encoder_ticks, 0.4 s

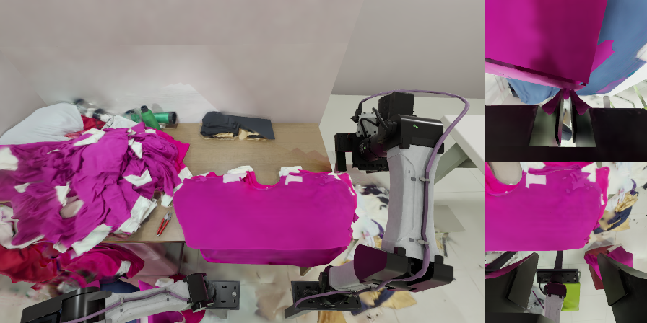R joints -12 85 111 -86 -6 -11, 276 -241 315, 50 -1 -87, 0 -100 0, 87. L joints 112 138 77 -17 -1 90, -196 581 -130, -9 18 -98, 37 -91 -20, 9. Camera -108 70 822, 63 1 -78, 1 -100 -1
1911,3014,3308,1064,1985,1927,87,3321,3620,2922,1852,2038,3068,9

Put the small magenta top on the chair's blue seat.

1911,3014,3308,1064,1985,1927,87,3326,3635,2911,1833,2048,3079,0
